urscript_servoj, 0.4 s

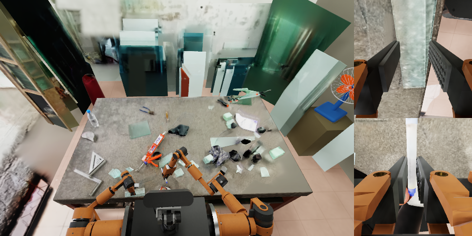R joints 145 -103 -127 -54 38 98 21, 418 50 99, -5 27 -96, 35 -90 -27, 10. L joints -97 -71 141 -117 -18 106 27, 343 298 46, 0 0 -100, -100 -10 0, 35. Camera -116 -14 1408, 67 -3 -74, -5 -100 0
servoj([2.5281, -1.7933, -2.2188, -0.9487, 0.6593, 1.7059, 0.3615]) # right
rq_move(220) # right
servoj([-1.6909, -1.2407, 2.4614, -2.0496, -0.3124, 1.8529, 0.4796]) # left
rq_move(131) # left

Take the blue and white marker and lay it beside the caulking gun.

servoj([2.4710, -1.6573, -2.0033, -1.0882, 0.8464, 1.6339, 0.5739]) # right
rq_move(233) # right
rq_move(127) # left
